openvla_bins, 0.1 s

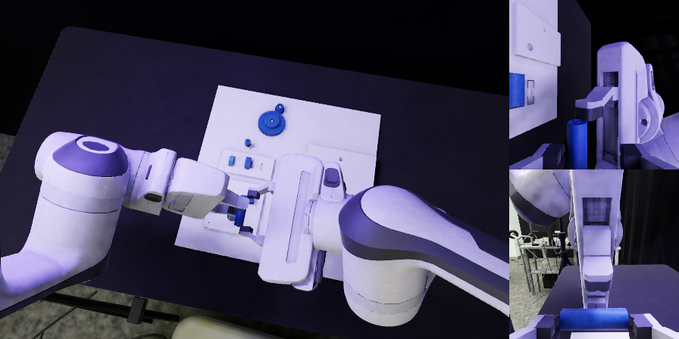R -6 68 621, -93 -8 35, 20 -92 33, 49. L -29 58 614, 94 28 21, 28 -27 -92, 40. Camera 807, 0 -33 -94

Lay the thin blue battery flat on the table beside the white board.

128 128 128 128 128 128 150 128 128 128 128 128 128 138
